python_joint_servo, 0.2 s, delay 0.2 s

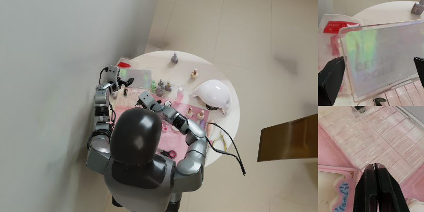R joints -73 -18 61 20 57 33 1, 333 100 27, 41 66 -62, 85 -53 -1, 0. L joints -51 27 19 20 -5 48 -34, 439 214 79, 85 -29 -44, -24 -96 16, 82. Camera -82 -69 897, 44 9 -90, 21 -98 0
right.servo_j([-1.267, -0.315, 1.060, 0.346, 0.992, 0.579, 0.011])
right.gripper.move(0.000)
left.servo_j([-0.885, 0.464, 0.331, 0.354, -0.087, 0.834, -0.586])
left.gripper.move(0.082)

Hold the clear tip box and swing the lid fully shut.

right.servo_j([-1.263, -0.318, 1.070, 0.353, 0.992, 0.589, 0.015])
left.servo_j([-0.602, 0.469, 0.338, -0.107, -0.104, 0.839, -0.651])
